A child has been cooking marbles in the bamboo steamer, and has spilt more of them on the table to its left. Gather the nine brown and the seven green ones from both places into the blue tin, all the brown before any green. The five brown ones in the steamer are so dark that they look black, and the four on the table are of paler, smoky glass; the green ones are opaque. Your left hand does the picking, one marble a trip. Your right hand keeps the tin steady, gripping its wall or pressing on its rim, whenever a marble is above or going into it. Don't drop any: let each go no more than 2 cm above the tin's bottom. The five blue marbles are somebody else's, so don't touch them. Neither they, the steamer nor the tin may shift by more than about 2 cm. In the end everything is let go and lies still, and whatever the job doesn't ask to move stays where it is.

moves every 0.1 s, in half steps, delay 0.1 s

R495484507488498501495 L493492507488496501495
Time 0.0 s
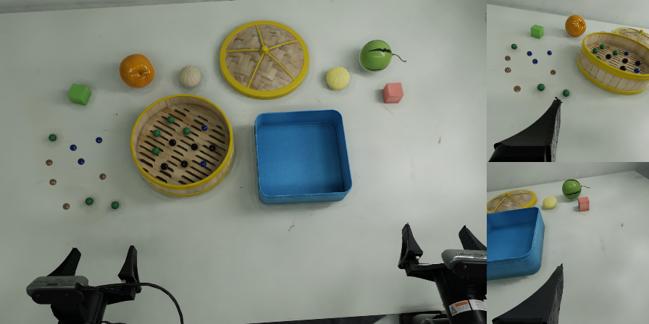C569 R585681286499539592600509497100 L438680277504539592599487502100

R491468511476496502495 L485484513476492502495
R485450530464494501490 L476472528464488503490
R480444544458492502490 L470464541460486504490
R475450559456492500490 L463468556456484504490
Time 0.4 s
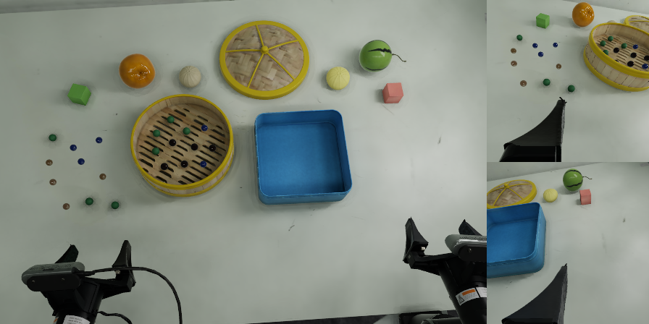C569 R584675289497552585599510497090 L436678279499552585599488508090

R474458567458492500491 L460476566456484502490
R472470571460494500490 L458486572456488500490
R473478575462494497490 L459492574458488500490
R467490577464494497490 L464500568466490497490
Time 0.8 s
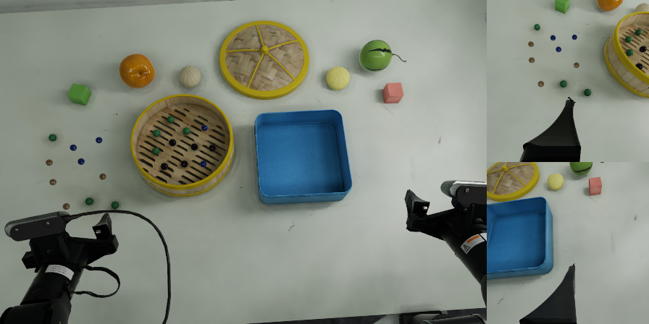C569 R580668300494570571600510499075 L429674289491571569598493519075

R467498579464496497490 L467504559472492497490
R467502577466496497491 L467508551474492498494
R465510576468496497490 L463514556472492497490
R463516574468496497490 L456520564470492497490
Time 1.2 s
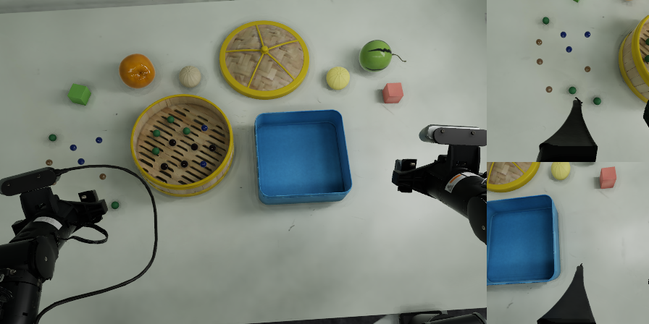C569 R575667311493582557600508500063 L425674298490581558597495524063

R462520572470496497491 L452524567469492495492
R460526570470498497490 L450532563469492495490
R458532566470498497490 L447534561469492495490
R458536564471498495491 L447538559469492495492
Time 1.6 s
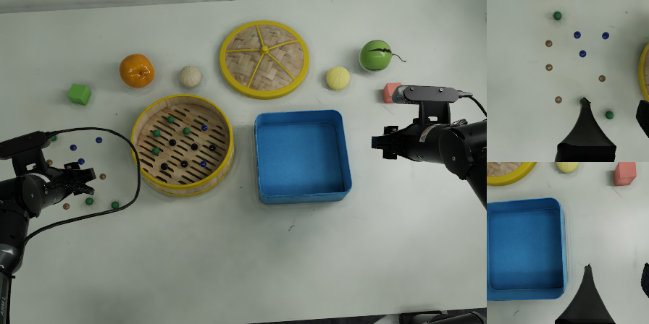C569 R569671326495592540600506501046 L416679310490591540595497531047

R457544558471496495490 L447542553469492493490
R457548556471496495492 L444546549471494493490
R459550552471496495500 L444548545471494493491
R462548542473498494500 L442552542471494491494
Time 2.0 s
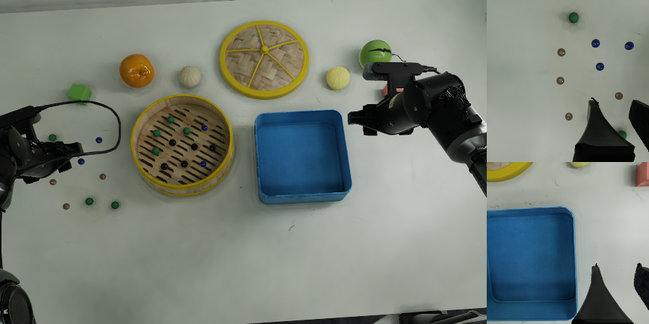C569 R563677335496596527600503502035 L409685318492596526593498535034

R467542531478498496500 L447552533473494490500
R472534523482498498500 L452548526475494492500
R477526516486498497500 L462540520479496494500
R483522510488498497500 L469532513483498493500
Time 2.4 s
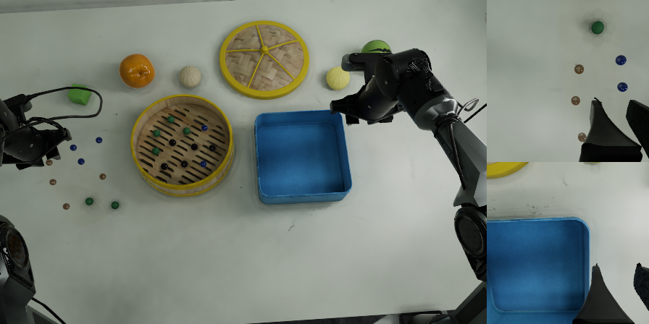C569 R557685343498599514600501503034 L399694326496599511592499540029

R485520507490498497500 L472528507486498495500
R486518505492500499500 L476524504488498495500
R488514503492500499500 L480520504490498497500
R490512503494500499500 L484518503492500497500
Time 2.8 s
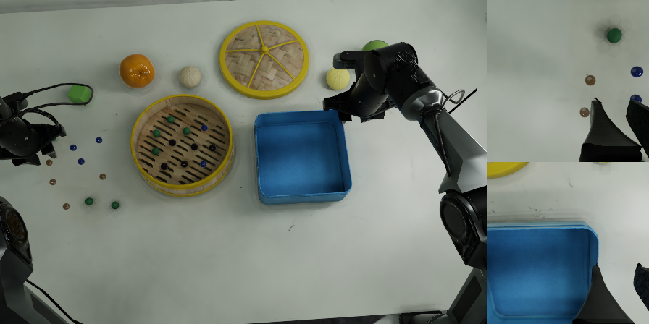C569 R555688345499599510600500504034 L395698328498600504591500542029

R490510503494500499500 L486516503492500497500
R492508501 L488512501494500497500
R494506499 L488512499494500497500
R496502496 L488514499494500499500
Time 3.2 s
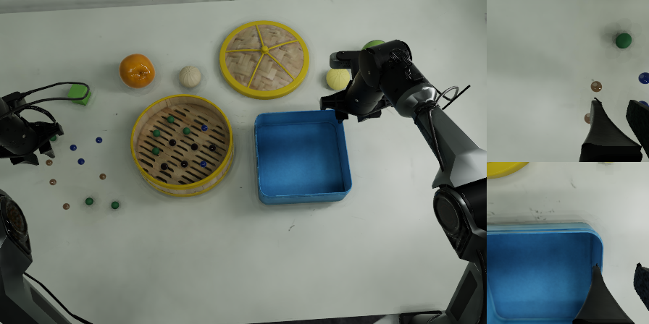C569 R554689346500600508600500504034 L393700328500600501591500542029

R496502496 L490514501494500499500
R496502498 L494510501
R496502498 L496506498
R496500498 L496504498
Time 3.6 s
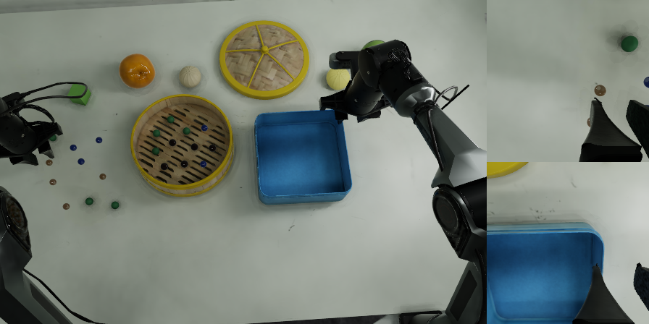C569 R554689346500600508600500504034 L392702329501600499590500543029

L496504496
L496502498
hold
hold
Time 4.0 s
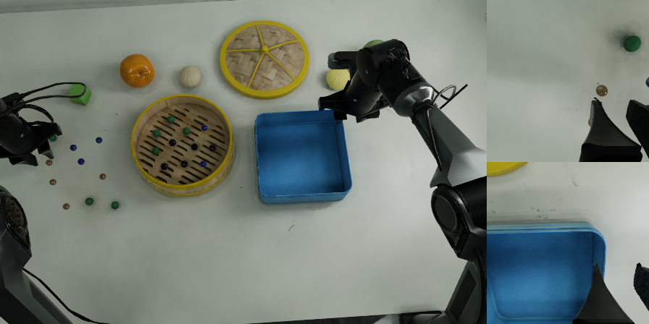C569 R554689345500600507600500504034 L392702328501600499590500543029

hold
hold
R498520500496500500495 L498510502
R496538502492500499495 L496518504
R496556502488498499492 L496528504
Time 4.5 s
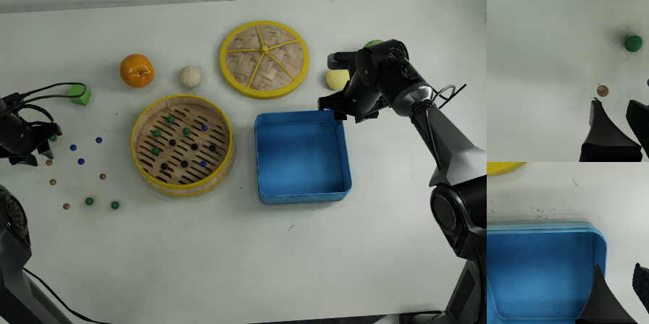C569 R554690345500600507600500504032 L392702328501600498591500542029

R498560502488498499494 L496530504
R500550500490498501500 L498526504
R500540502492498501495 L498524502
R500532504494498501500 L500522502
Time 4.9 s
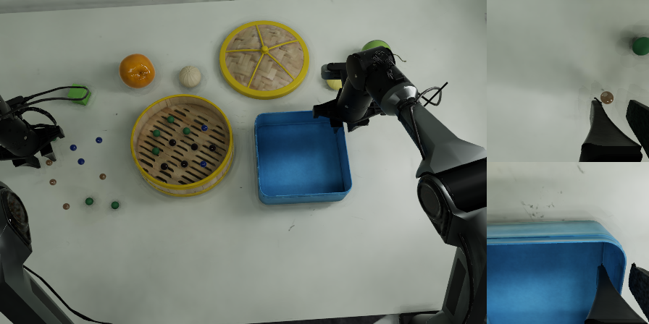C569 R553700344501600498600499504023 L391706329501600497591500542029

R502528504 L500522502
R505524506498498500500 L500520500
R505520506498498500500 L500518500
R504518504 L500514500
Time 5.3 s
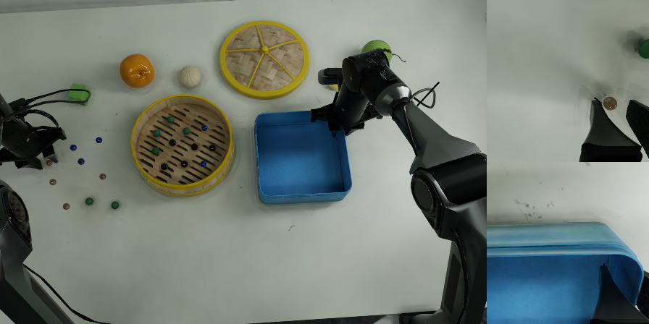C569 R552705344501600494600499504020 L391708329501600497591500542029

R505516506498500500500 L500514500
R505516506 L502514500
R507514505498500500500 L502514500
R507508507 L502512500
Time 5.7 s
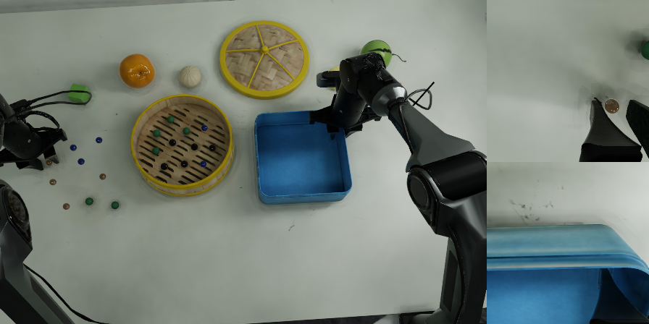C569 R552707344501600493600499504020 L391709329501600497591500542029

R507504505 L500510500
R507500505 L502508500
R507500505 L502508500
R507500505 L502506500
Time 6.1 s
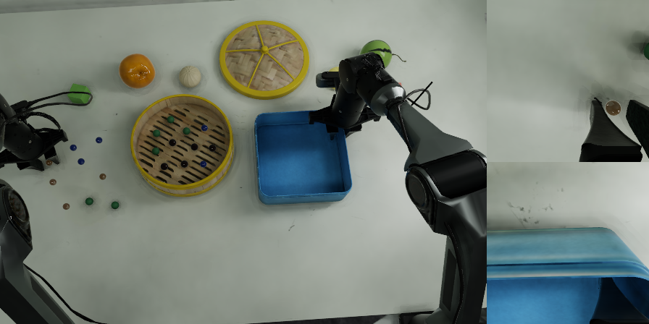C569 R552708344501600492600499504020 L391710329501600497591500542029

R505500506
R502500504
hold
hold
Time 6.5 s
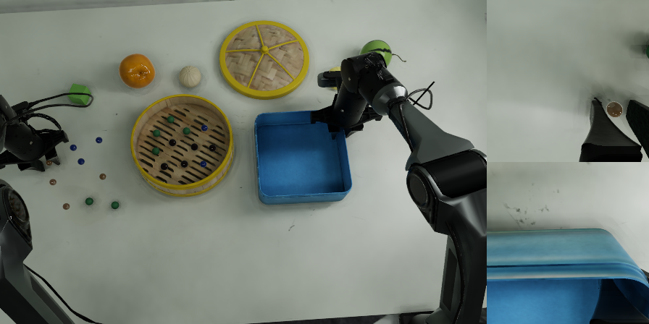C569 R553708344501600492600499504020 L391711328501600498591500543029

hold
R500500500500500500495 L500500500500500500495
R500500500500500500495 L500498500500500500495
R500500500500500500491 L500498500500500500490
R500500500500500500492 L500500500500500500490
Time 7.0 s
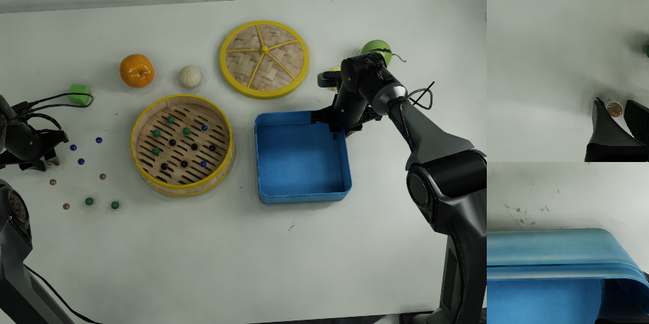C569 R553708344501600492600499504014 L391711328501600498591500543022

R500500500500500500494 L500500500500500500490
R500500500500500500495 L500500500500500500492
R500500500500500500495 L500500500500500500493
L500500500500500500494
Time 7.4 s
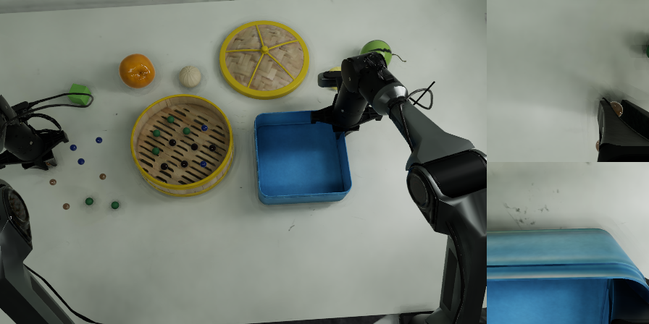C569 R553708345501600492600499504003 L391711328501600498591500543013

L500500500500500500495
L500500500500500500505
R500500500500500500505 L500482500
L500468500
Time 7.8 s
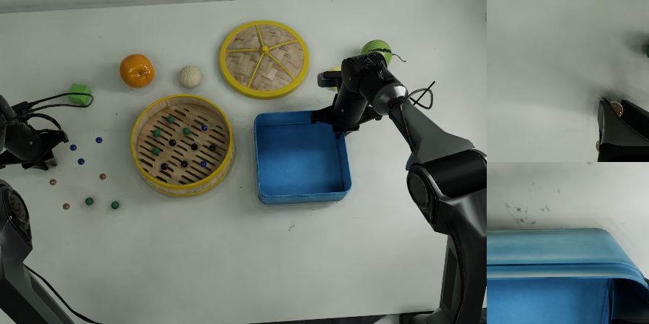C569 R553708345501600492600499505003 L391711328501600498591500543013

L500466500
L498458502
L498456504
L498458504
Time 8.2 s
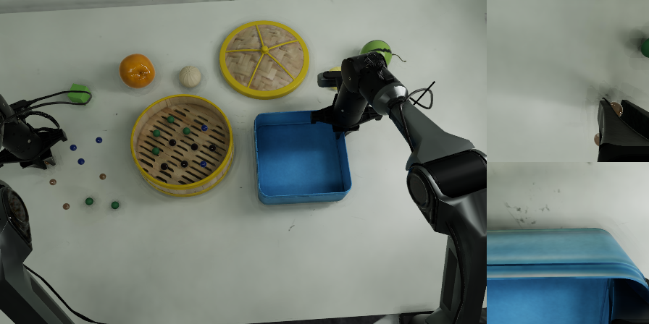C569 R553708345501600492600499505003 L391709328501600497591500542013

L498462502
L498464502
L498464502
L498462502
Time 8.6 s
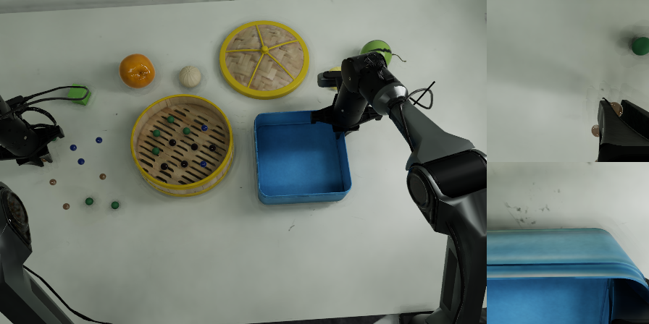C569 R553708345501600492600499505003 L391705329501600497591500542013

L498468502
L498474502
L498480502
L498482500
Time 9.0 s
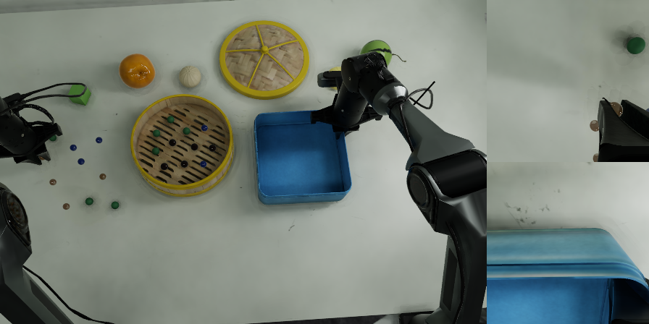C569 R553708345501600492600499505003 L391703329501600497591500542013

L498482502
L498484502
L498490500
L500496500
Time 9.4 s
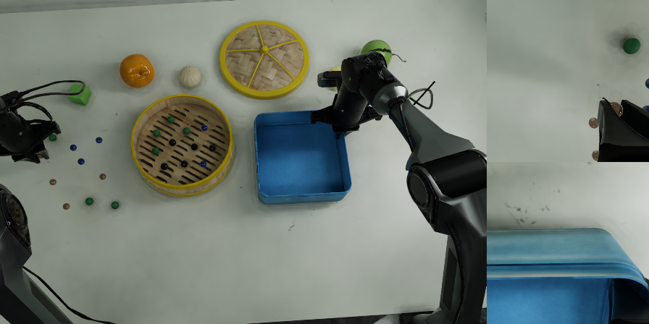C569 R553708345501600492600499505003 L391701329501600498591500542013

hold
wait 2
L510478499504500502500
L522456498506500503500
L546448494506502501500
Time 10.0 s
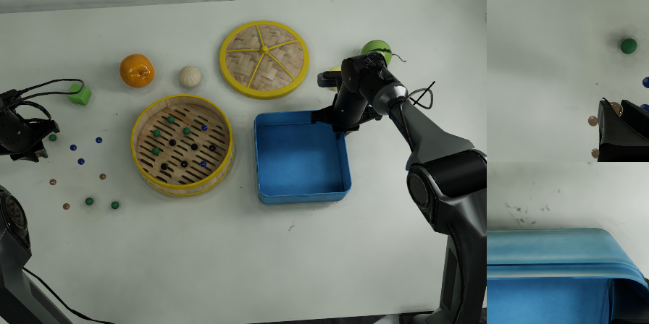C569 R553708345501600492600499505003 L391699329500600500591500542013

L567454490
L585470488498504496500
L593482485498504496500
L593488485498504496500
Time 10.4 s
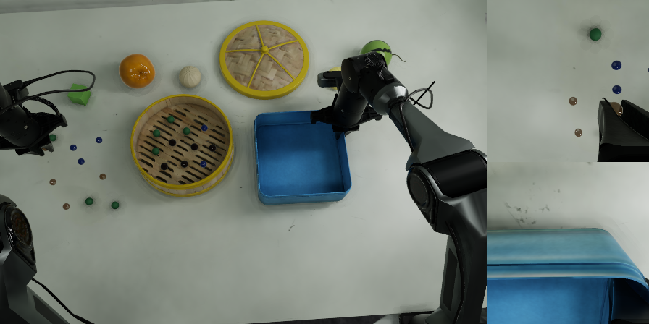C569 R553708345501600492600500505003 L401690329499600503592500540013

L593492485498504496500
L593494489500504496500
L593496489499506494500
L595500489499506494500
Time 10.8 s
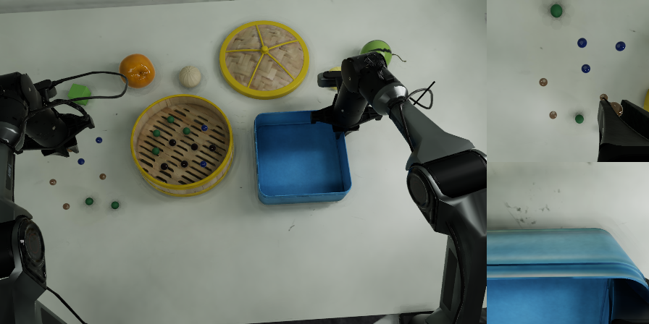C569 R553708345501600492600500505003 L413687327500600502593499537013

L595502489497508494500
L597504489497508494500
L599504487497508492500
L599506487497508492500
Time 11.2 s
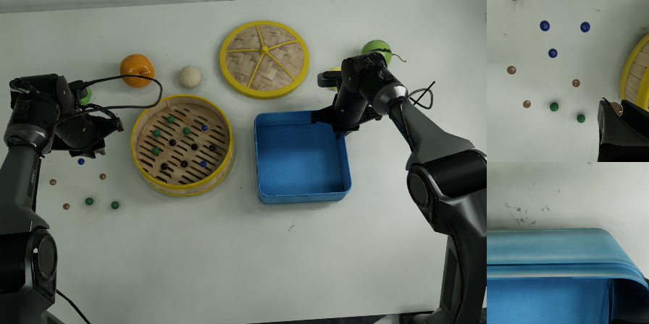C569 R553708345501600492600500505003 L427686326501600501595499532013

L599506487497508492500
L599508487497508494500
L599508487497508494500
L597508487497510492500
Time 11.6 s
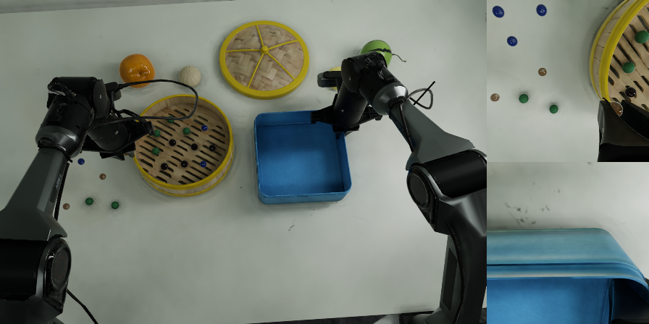C569 R553708345501600492600500505003 L444686324503600501597497525013

L597506485497510492500
L597506487497510492500
L597506489499510494500
L600508491499510494500
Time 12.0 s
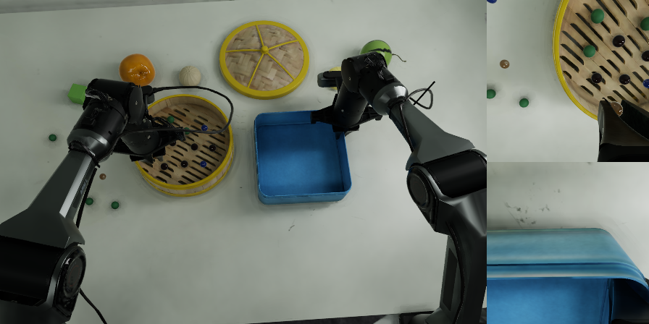C569 R553708345501600492600500505003 L458685322505600500598495517013

L600510491497510494500
L600512491497510492500
L599512489497510492500
L599512487499510492500
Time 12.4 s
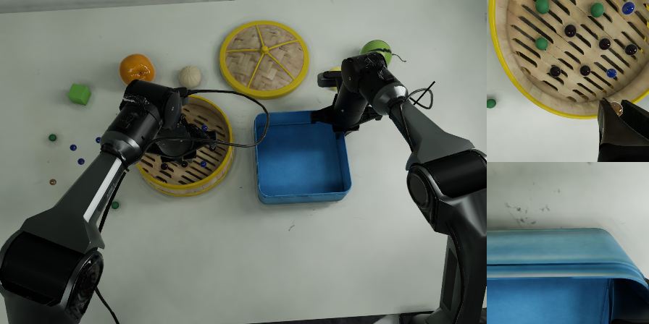C569 R553708345501600492600500505003 L473685321507600501599493510013

L597512487499508492500
L599512489499508492500
L599512489499508492500
L599512489499508492500
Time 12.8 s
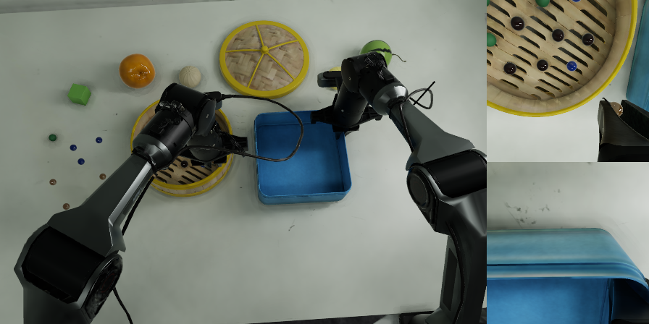C569 R553708345501600492600500505003 L486685320509600501599491504013

L599514487501508492500
L599514487501508492500
L599514489501508492500
L600518491501506492500
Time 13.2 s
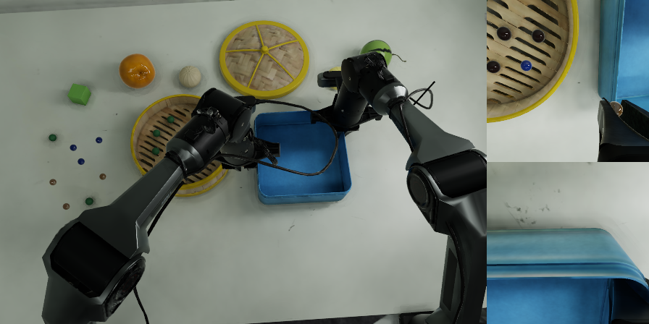C569 R553708345501600492600500505003 L502685318512599503599488497013

L597526489499506492500
L583548488496504496500
L571568489494504499500
L549580491492502501500
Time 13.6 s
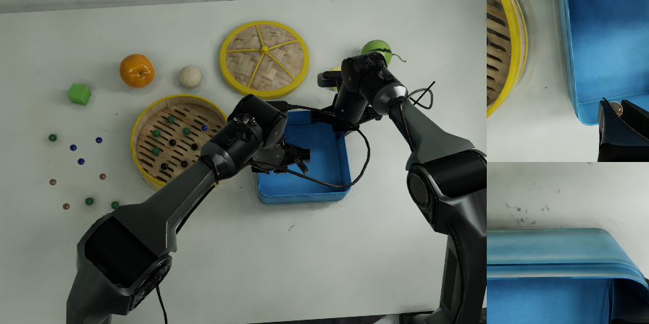C569 R553708345501600492600500505003 L515689317514599503599486492013

L536580495492500501500
L528570497492500501500
L524558498
L522548496496500498500
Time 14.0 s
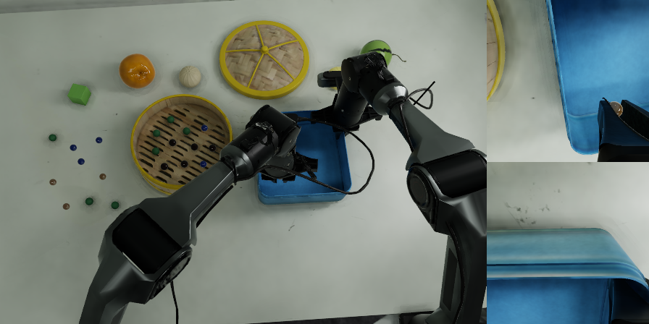C569 R553708345501600492600500505003 L519700316511599498599489491013

L522538496
L518534494
L516532495
L516532495
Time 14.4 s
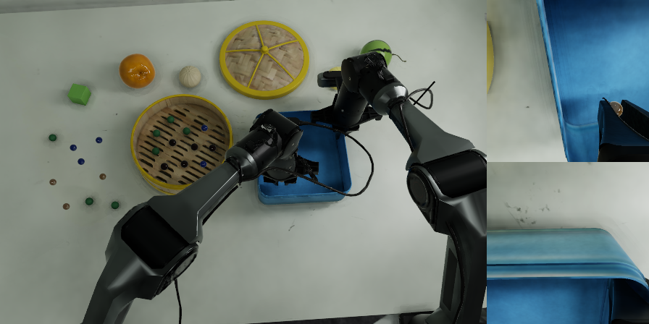C569 R553708345501600492600500505003 L520704316511599498599489491013

L513536493
L511540491
L509536489
L509530489496500500514
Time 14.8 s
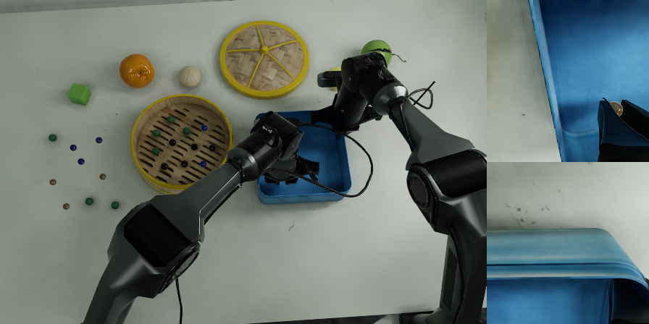C569 R553708345501600492600500505003 L520707317512599499599488492013

L509524489496500500509
L509522489
L509518491
L509516491
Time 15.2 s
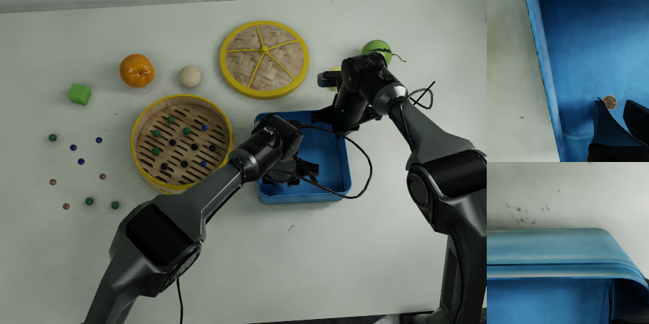C569 R553708345501600492600500505003 L520708317511599498599489491023

L507514493
L506508495
L502506498
hold
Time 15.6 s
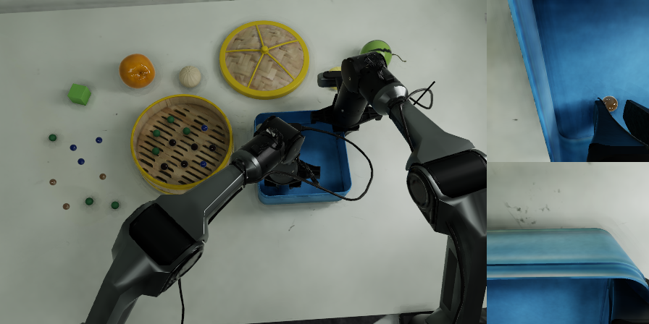C569 R553708345501600492600500505003 L521710316512599497599488491023

hold
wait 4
L500476500
L500454500502500498500
L494414501506498495500
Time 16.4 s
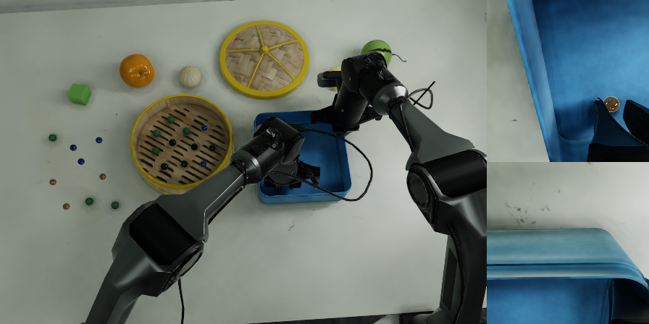C569 R553708345501600492600500505003 L521710316511599497599488492023

L488376503509496491500
L474372504511494491506
L460386506509492493506
L434428504504490498500
